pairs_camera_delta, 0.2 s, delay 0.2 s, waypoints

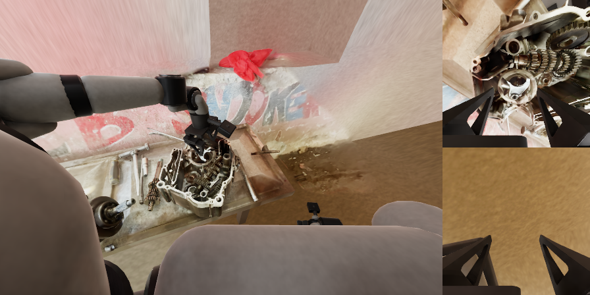R 416 386 720, 20 49 85, 98 -1 -22, 89. L -50 -8 543, 11 74 67, -46 63 -62, 81. Base. Camera 516, 0 -69 -72

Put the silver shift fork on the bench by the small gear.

R: position x=+0 y=+0 z=-1 rotation rx=+0.5 ry=+0.2 rz=-0.4 | L: position x=-8 y=+18 z=+19 rotation rx=-1.7 ry=+1.9 rz=-1.3 grip=+1 | base forward=+0 left=+0 turn_left=+0.0
